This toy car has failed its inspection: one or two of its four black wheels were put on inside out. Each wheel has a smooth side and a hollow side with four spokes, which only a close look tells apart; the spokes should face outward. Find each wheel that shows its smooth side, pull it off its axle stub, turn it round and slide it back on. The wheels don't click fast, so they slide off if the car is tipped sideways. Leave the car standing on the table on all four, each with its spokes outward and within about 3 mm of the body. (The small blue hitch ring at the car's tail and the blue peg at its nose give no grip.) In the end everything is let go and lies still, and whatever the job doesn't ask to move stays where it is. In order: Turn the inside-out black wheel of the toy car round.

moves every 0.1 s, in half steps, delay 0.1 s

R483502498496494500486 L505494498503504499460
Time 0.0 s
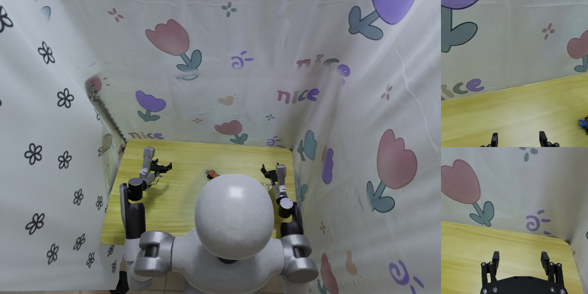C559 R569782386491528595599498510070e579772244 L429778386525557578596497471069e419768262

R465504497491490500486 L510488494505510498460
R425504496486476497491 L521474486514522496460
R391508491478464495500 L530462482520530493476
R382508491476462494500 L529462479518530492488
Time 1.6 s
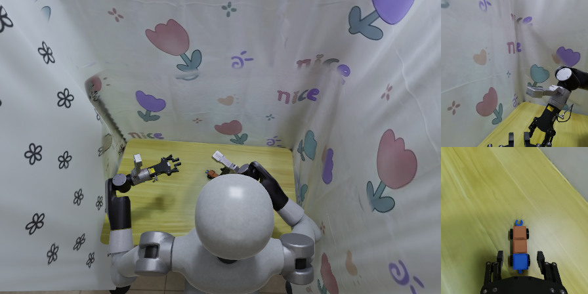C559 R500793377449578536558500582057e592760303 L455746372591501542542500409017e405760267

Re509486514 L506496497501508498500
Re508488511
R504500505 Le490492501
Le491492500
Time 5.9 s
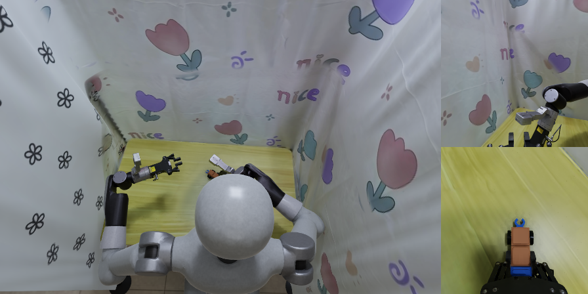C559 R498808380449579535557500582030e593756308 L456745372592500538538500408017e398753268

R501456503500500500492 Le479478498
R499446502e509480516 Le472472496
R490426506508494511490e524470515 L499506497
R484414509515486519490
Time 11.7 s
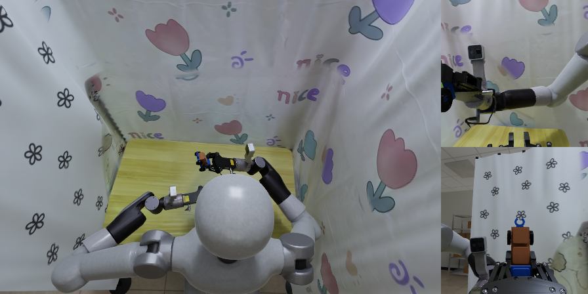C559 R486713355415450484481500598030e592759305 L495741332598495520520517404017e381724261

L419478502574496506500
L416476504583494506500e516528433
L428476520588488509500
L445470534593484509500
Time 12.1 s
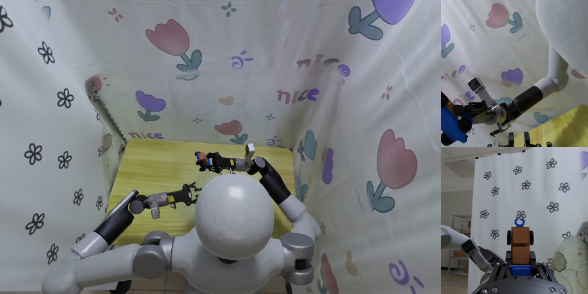C559 R486713355415450484481500598030e592759305 L480737332598490517519571432017e383725255

L462462541595486508500
L474464545596486511500
L483462548596486511500e587632529
L487460550599484510500e535560544
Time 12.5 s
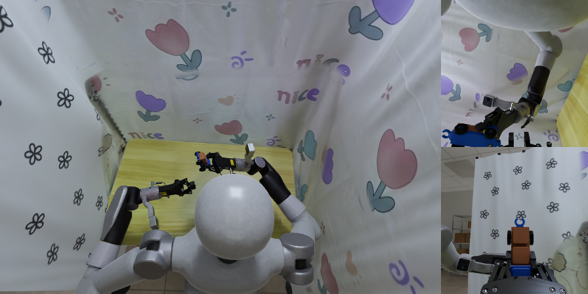C559 R486713355415450484481500598030e592759305 L474732340598489517512599496017e393745252

L489462549598486512500
L492470544611486521500e531542560
L496466546628486524500e524534565
L496462550644486528500e506514569
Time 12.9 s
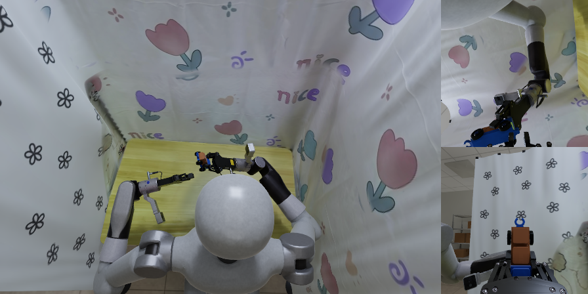C559 R486712355415450484481500598030e592759305 L472728349596485523504592540017e398753259

L501464544658486535500e493500571
L507470533666490542500e487492570
L517482511648494541500e487490557
L523494499615498535500e492492539
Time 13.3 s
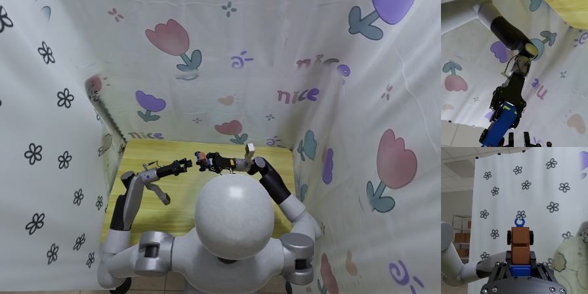C559 R486713355415450484481500598030e592759305 L472722357596484522484531594017e399754267

L517500498563498518500
L509498500527498505500
L504500500511500501500
L503498499e490490501
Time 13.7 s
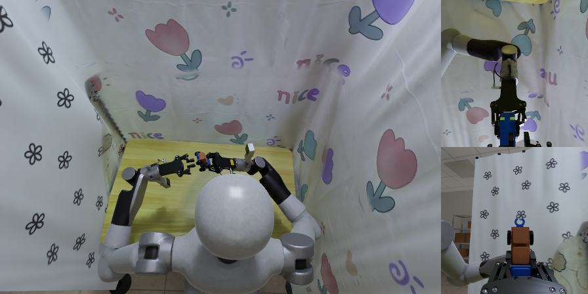C559 R486712355415450484481500598030e592759305 L474721357597486518481500598017e398753271

Le489488499
hold
hold
L509498500
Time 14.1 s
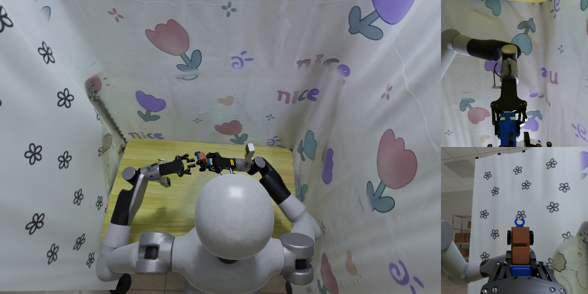C559 R486712355415450484481500598030e592759305 L475721357597486518482500598017e397752271

L515494501
L518492501
L513492500e490488506
L513494500e488486505
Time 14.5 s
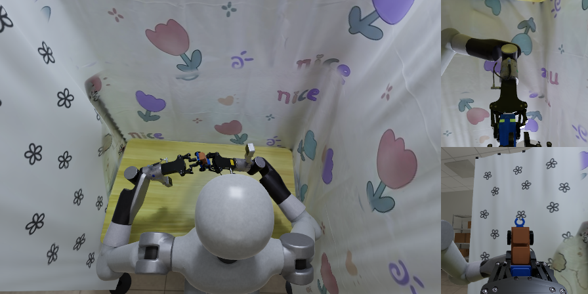C559 R486712355415450484481500598030e592759305 L477720358597485518481500598017e397752272

L514498499
L514496499
L513496500
L509498500
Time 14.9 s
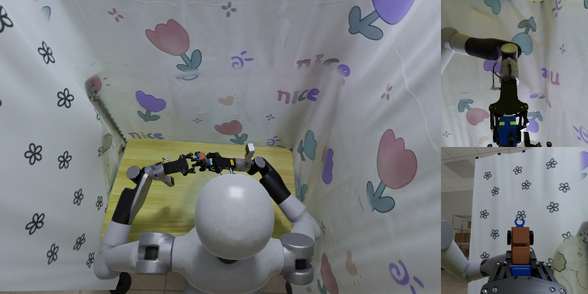C559 R486712355415450484481500598030e592759305 L480720358597486518482500598017e396751273

hold
hold
hold
L500498500500500500493
L500498500500500500493
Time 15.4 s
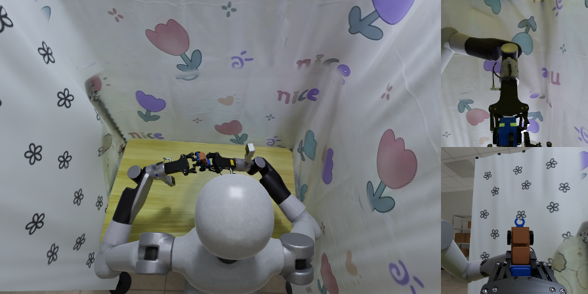C559 R486712355415450484481500598030e592759305 L480720358597486518482500598015e396751273

L500498500500500500490
L500500500500500500492
L500500500500500500495
hold
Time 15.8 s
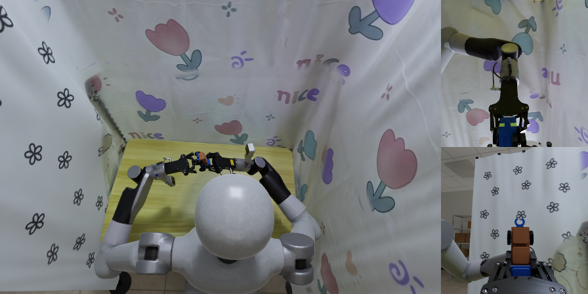C559 R486712355415450484481500598030e592759305 L480720358597486518482500598005e396751274

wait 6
L497498505
L497498510
L496500516
L496500520
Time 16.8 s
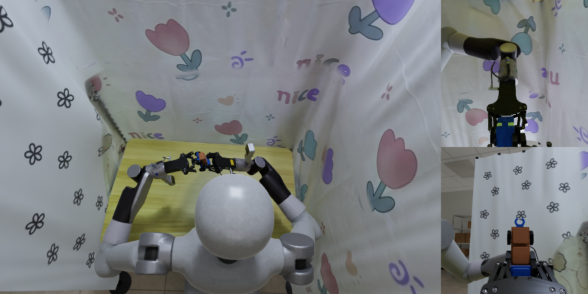C559 R486712355415450484481500598030e592759305 L480720360597486518482500598005e396751275

L491500525
L487500525e491486520
L488500523e489482517
L492500514
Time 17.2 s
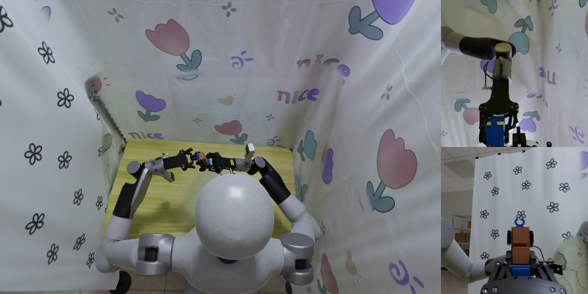C559 R486712355415450484481500598030e592759305 L478720365597486518482500598005e396750278

L497500505472504496496
L497500501446508491496
L497502501421512487496
L499502502403514482496
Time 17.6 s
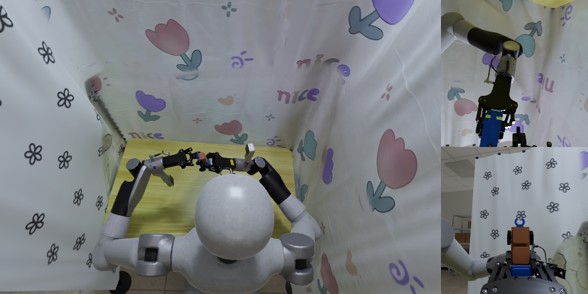C559 R486712355415450484481500598030e592759305 L477719365597486518489538592005e394747280

L500502500397514481496e486480501
L498500499397514481496e474464502
L498506499393518483496
L499506497387520482496
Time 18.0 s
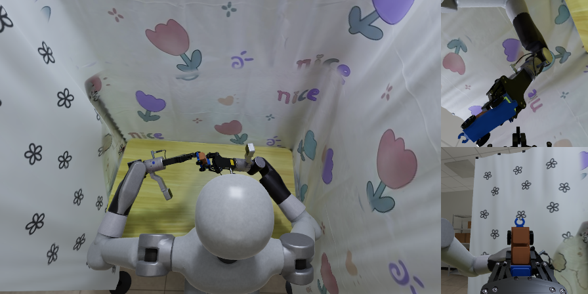C559 R486712355415450484481500598030e592759305 L477719366597484519506589546005e390742280

L499508497374522480496e438372514
L496510498361522479496e445368513
L492510498347524476496e456382510
L489512499334524474496e468400505
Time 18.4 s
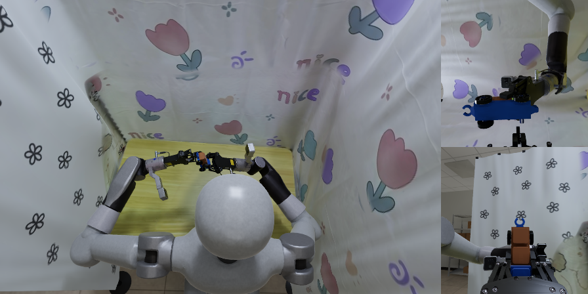C559 R486712355415450484481500598030e592759305 L479718366597484518518598491005e384730282

L487510495321528469496e475418500
L489508487310532465496e481436497
L492502477312536462496e485450494
L495496468316538457496e489462494
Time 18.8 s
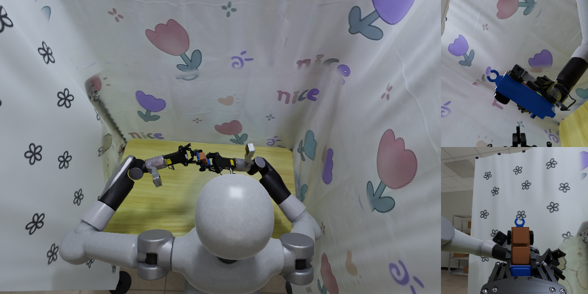C559 R486712355415450484481500598030e592759305 L478721370596488525526568432005e381722283

L503490461348534461496e493476496
L512482461387530469496e496486498
L509484475443518483496
L504494488488504496496
